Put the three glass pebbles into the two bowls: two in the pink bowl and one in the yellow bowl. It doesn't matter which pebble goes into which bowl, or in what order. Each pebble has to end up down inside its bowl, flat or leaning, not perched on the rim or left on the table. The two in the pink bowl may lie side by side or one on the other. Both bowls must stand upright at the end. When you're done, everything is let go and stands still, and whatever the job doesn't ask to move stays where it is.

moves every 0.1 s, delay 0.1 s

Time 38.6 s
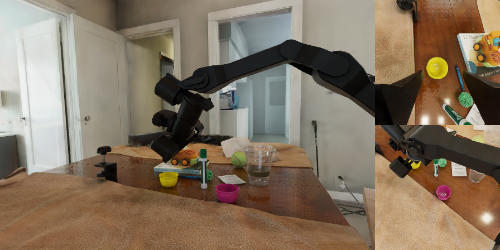C505 R488535400465580549552472581065

hold
hold
hold
hold
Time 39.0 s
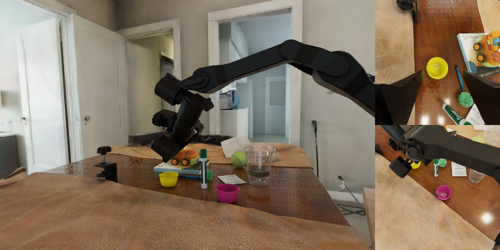C505 R488535400465580549552472581065

done
